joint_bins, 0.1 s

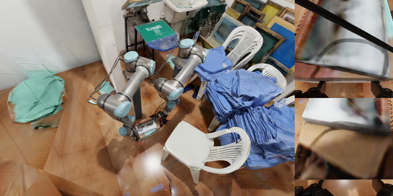R joints 212 11 102 -223 -98 198, -317 81 -485, -6 37 -93, 98 21 3, 88. L joints 225 -1 103 -171 -79 31, -377 368 -483, 10 -38 -92, -98 -20 -2, 88. Camera -914 440 999, 52 -19 -83, -34 -94 0

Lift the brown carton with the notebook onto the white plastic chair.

129 126 131 127 128 128 255 130 125 129 129 128 129 255
